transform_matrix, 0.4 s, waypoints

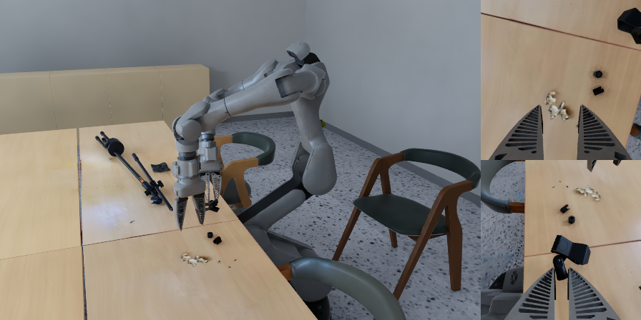R 259 164 72, 2 50 -87, 100 -1 1, 23. L 374 432 119, 0 0 -100, -94 -35 0, 70. Base. Camera 493 1761 831, -20 -92 -34, -98 21 0
right matrix: 0.001 1.000 0.016 0.259 0.868 -0.009 0.496 0.164 0.496 0.014 -0.868 0.072; gripper: 0.023
left matrix: 0.345 -0.938 -0.002 0.374 -0.938 -0.345 0.001 0.432 -0.001 0.001 -1.000 0.119; gripper: 0.070
base: 0.000 0.000 0.000

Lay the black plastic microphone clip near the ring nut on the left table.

right matrix: 0.004 1.000 0.007 0.225 0.865 -0.007 0.502 0.258 0.502 0.004 -0.865 0.072; gripper: 0.013
left matrix: 0.345 -0.939 -0.001 0.374 -0.939 -0.345 0.002 0.432 -0.002 0.001 -1.000 0.119
